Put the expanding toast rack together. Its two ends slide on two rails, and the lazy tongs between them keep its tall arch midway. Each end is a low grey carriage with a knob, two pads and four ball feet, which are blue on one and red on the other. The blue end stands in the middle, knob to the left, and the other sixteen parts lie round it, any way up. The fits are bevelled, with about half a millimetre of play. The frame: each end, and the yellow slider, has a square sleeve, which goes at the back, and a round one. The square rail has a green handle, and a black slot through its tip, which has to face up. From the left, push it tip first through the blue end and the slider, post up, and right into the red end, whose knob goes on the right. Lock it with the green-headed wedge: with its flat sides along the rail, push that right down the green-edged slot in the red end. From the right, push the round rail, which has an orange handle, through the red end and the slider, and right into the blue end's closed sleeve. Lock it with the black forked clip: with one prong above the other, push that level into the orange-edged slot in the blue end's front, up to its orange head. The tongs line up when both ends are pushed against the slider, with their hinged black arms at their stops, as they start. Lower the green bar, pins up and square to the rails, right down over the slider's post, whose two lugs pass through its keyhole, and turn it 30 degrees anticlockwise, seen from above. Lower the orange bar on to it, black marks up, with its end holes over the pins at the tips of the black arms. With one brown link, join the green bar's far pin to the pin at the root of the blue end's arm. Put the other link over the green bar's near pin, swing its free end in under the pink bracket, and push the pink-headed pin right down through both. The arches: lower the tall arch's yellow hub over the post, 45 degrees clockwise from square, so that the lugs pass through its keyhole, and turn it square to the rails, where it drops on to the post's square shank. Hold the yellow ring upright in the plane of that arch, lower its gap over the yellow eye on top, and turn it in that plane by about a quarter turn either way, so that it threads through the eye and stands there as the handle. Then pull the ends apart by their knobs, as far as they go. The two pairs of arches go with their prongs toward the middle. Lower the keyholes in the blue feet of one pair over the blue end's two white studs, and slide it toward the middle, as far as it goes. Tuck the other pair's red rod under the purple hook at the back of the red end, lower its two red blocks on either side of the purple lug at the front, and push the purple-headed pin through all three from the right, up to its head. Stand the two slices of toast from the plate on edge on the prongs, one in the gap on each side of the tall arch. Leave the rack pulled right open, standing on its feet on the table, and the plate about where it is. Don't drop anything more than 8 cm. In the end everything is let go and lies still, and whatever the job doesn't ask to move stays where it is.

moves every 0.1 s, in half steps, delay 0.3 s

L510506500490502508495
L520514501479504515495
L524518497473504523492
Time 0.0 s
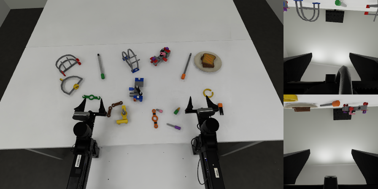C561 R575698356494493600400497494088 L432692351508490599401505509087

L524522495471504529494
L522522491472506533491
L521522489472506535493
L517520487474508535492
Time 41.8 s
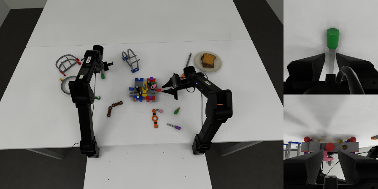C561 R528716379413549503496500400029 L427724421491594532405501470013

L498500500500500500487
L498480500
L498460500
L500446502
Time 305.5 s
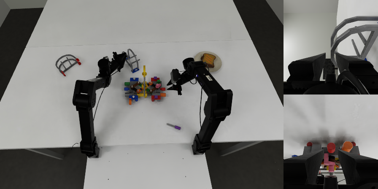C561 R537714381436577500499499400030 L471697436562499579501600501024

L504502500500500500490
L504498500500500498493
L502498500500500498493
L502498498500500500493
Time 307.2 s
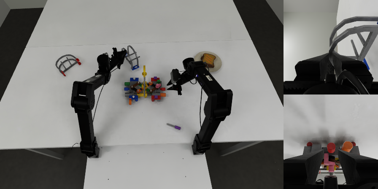C561 R537714381436577500499499400030 L471690436561501579500600498008

L500494500
hold
hold
hold
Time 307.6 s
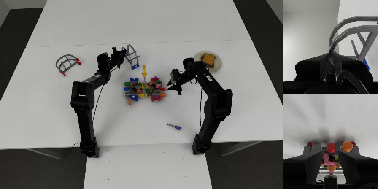C561 R537714381436577500499499400030 L471689436561500579501600500008

R496480494508500504500 L505480478500508500493
R495462486518500509500 L508462454500516500493
R491460480527500515500 L511456440500522500493
R489470477531500518500 L511464436498522502493
R489498475531498518500 L511478434496522502493
R489514477531498518500 L509484432496522502493
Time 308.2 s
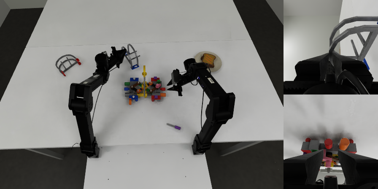C561 R536709378433573507499508400030 L472681429567497574501600502008

R493528478527498515500 L509490428496524502493
R495530480525500513500 L510494426496524502493
R496514492518500507500 L510504424496524502493
R498498506512502505500 L508510424496522502493
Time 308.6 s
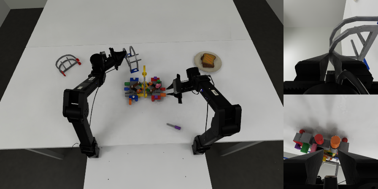C561 R534714370425563518499526403030 L474674414578498562501600502008

R500490510506502502500 L506518426498522500493
R500494506 L506520426500522500493
R500494504 L504514454498514500493
R502496504 L504514460498512500493
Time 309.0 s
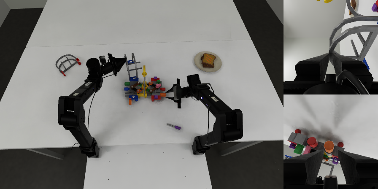C561 R534716369423561521498531405030 L475675400587499550501600501008

R502496504 L500520458498512502493
R500496504 L502524456498514502493
R500496502 L501516472498508500493
L501512478500506500493
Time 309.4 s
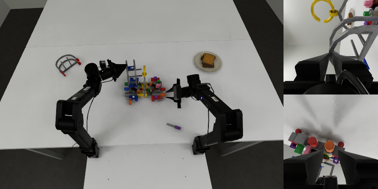C561 R534716369423561521498531405030 L476677392590499543501600501008

L499512478498504500493
L501514478498506502493
L501514480498506502493
L501514482
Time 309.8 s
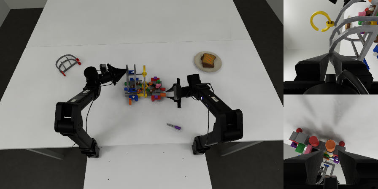C561 R534715370423560522498531405030 L476679387592498538501600501008

L499514484498504500493
L501510484
L501510484498504500493
L500510490
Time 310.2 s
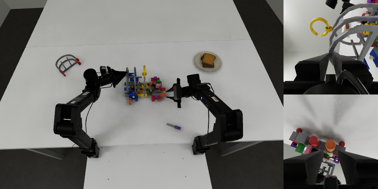C561 R534715370423560522498531405030 L476680384593498536501600501008

L500508494
L500508498
L500508500
L500508500
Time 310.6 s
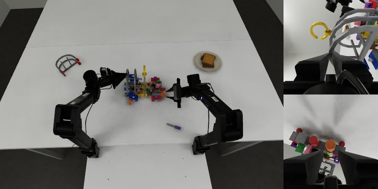C561 R534715370423560522498531405030 L476680382594498534501600502008

L500508500
L500508500
L500506500
L500504500
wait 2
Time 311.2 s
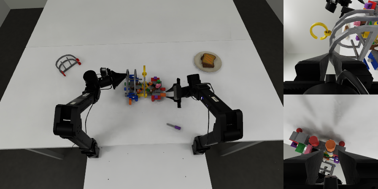C561 R534715370423560522498531405030 L476681382594498534501600501008

hold
R488508503 L498510500
R480516507 L498518500
R484514507 L498512500
R490514508 L500504500
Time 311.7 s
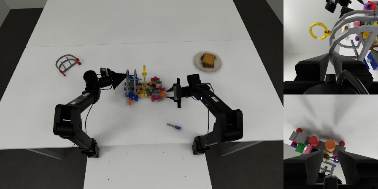C561 R533715370423560522498531405030 L476682382594499534501600500008

R488516507 L500504500
R492516506 L500506500
R494514506 L500506500
R492514506 L500506500
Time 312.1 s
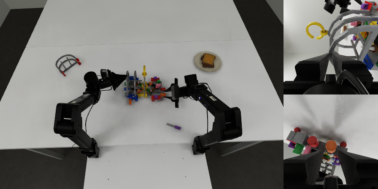C561 R530717371423560521498531405030 L476684382594499534501600500008

R494512506 L500506500
R498508504 L500508500
R502506504 L500510500
R502506502500502498470 L500512500
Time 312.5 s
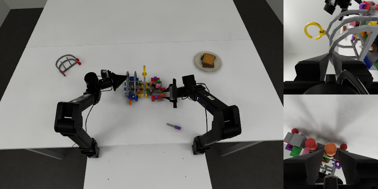C561 R528719371423560521498531405030 L476686382594499534501600500008

R502506502500500498470 L500510500
R502506504502500498478 L500506500
R502506502502500498478 L500506500
R502506502502502498478 L500506500
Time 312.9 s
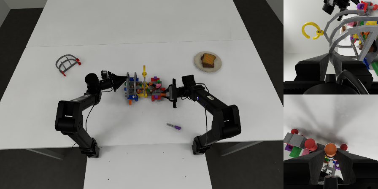C561 R528719371423560521498531405023 L476687382594498534502600500008

R502506502 L500506500
R502504502 L500506500
L500506500
L500506500
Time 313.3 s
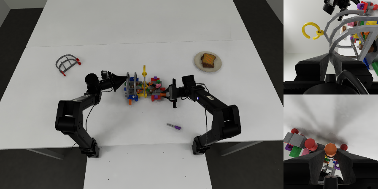C561 R528719371422559522498532405023 L476687382594498534502600500008

L500506500
L500504500
L500504500
L500504500
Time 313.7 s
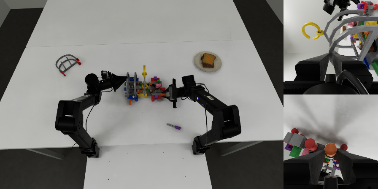C561 R528719371422559522498532405023 L476687382594498534502600501008

L500504500
hold
L506502498498502500493
L510500498
L514500499498502498493
L516500499498502496493
R498502502 L516500499498502494493
R496502502 L516500499496500494493
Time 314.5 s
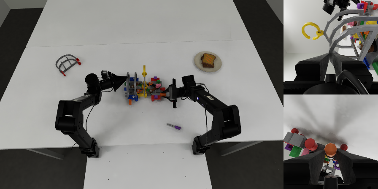C561 R528719371422559522498532405023 L477687382594498534502600501008

R494502502 L510500498
R492502502 L506500498496502500493
R492502500 L504498498
R494502500 L504500496
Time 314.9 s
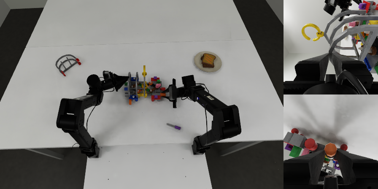C561 R528719371422559522498532405023 L478687382594495534504600502008

R494502500 L504500496496502502493
R494502500 L502500496
R494502500 L502500496496502504493
R494502500 L502498496
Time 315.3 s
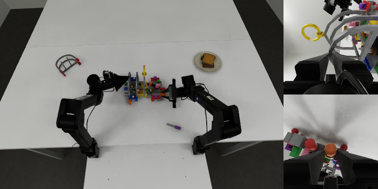C561 R528719371423559522497532405023 L478687382594496534503600502008

R494502500
R496502500
R496502500
R494502500
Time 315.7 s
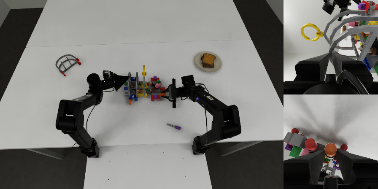C561 R527719372423559522497532405023 L478687382594498535502600501008

R494502500
R496502500
R496502500
R496502500
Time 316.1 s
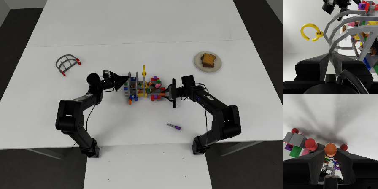C561 R527719372423559522497532405023 L478687382594498535501600501008

R496502500
R496502500
R496502500
R496502500
R496502500
L502500498500502500519
R498500500 L502500498500502500519
R500502500500500500514 L484498495500500500514
R500502498500500500511 L462496502502492500500
R508494496500500500508 L458496500504494500500
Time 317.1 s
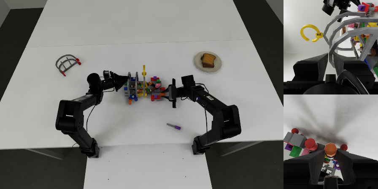C561 R527719372423559522497532405023 L480688380595499530501600499024

R512476491 L464496498504494500500
R515472489500496504500 L472494499504496500500
R508476492502496506500 L482492503506496500500
R504480490502494506500 L490494506504496500500
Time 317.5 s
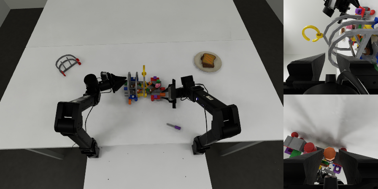C561 R529720371425562523497532405033 L474688379595500532501600498026

R504478490502494506500 L492494506504494500500
R507476488500494506500 L492494508504494500500
R508474490502496508500 L492496510504494500500
R508476490502496508500 L492496510504494500500
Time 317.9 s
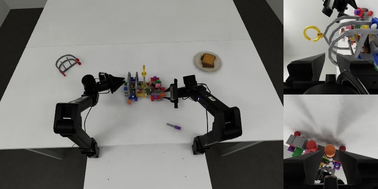C561 R531718371425562523497532405033 L472688378595499532501600498026

R502480490500496506500 L496496506
R496484490500494506500 L496496506
R496482494502494506500 L498498504
R496482496502496506500
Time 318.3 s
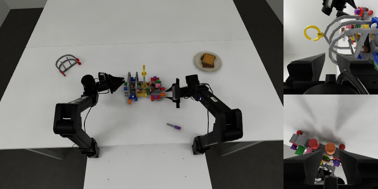C561 R533717370425562523497532405033 L472688379594499533501600499026

R494484494502496506500
R496484494502496506500
R496488496500496506500
R498494498
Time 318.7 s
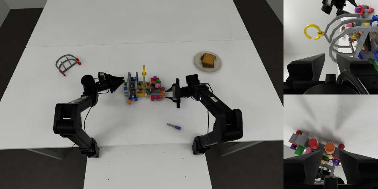C561 R533716370425562523498532405033 L471687379594499534501600500026

hold
hold
hold
R497476514500504504500 L491496528500492502500
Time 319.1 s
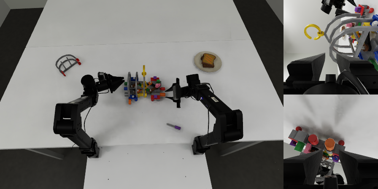C561 R533715370423560522498532405033 L471687379594499534501600500026

R495452528502508506500 L479492555500484504500
R492436534502510508500 L471496569498476504500
R492434532500510510500 L469500569496476506500
R493434528498510510500 L467500568496476508500
R493434526498510510500 L463500568496476510500
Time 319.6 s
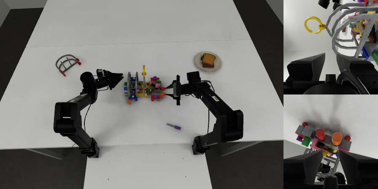C561 R532707374422557526494534406033 L468685387591500542499600502026

R493434524496510510496 L461504566496476510500
R493434522495510512500 L459506564496476510500
R493434520497508512500 L455506562493476512500
R495432518498508510500 L453506560493476514500
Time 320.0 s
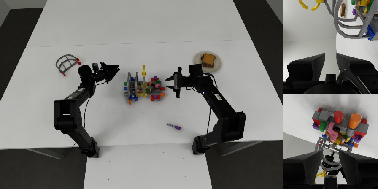C561 R531694380420552531486534407032 L462684401583505556494600501026

R495430516498508510500 L451508558493476514500
R495432512497508512500 L449510556493476514500
R496432510497508512500 L443510553491476516500
R496430508497508512500 L441510551491476518500
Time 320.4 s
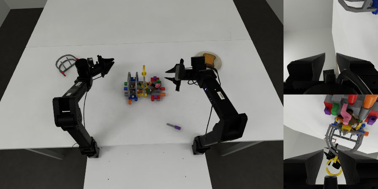C561 R530678384418545535479533408030 L452683414571513569485599497026

R496428506497508512495 L438514545489476519500
R496430504495508512495 L438516541489476519500
R496430500495506512500 L434516537487476521500
R496432498495506512500 L432516535487476521500
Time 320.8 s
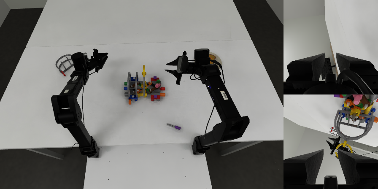C561 R529666385417540539473532409027 L442683423559522578476597491026

R496432494497506512500 L429516529485478523500
R498430494497506514500 L425520524483478525500
R498430490497506514500 L423520516481478525500
R499430488497504514500 L423520510481480525500
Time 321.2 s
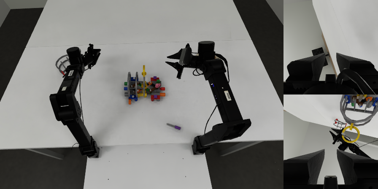C561 R529652385416533542467530410025 L429683430542534584465592481026

R501432486495504512495 L424520502479482527496
R501432484495504512495 L422520496477482527500
R500462490496504508500 L422522490475482527500
R498490498 L423522484475484527500
